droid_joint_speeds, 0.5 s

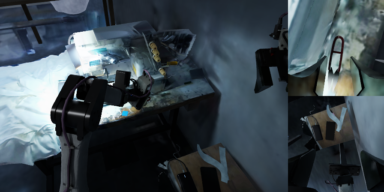R joints 15 87 112 -86 7 11, 284 -252 306, 49 0 -87, 2 -100 2, 87. L joints -13 122 72 13 27 30, 502 128 22, 58 -61 -54, -78 -61 -15, 43. Camera -105 122 664, 70 0 -71, 0 -100 0

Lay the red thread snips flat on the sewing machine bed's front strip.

[0.00, 0.00, 0.00, 0.00, 0.00, 0.00, 0.00, -0.01, 0.01, 0.00, 0.02, 0.01, 0.01, 0.54]
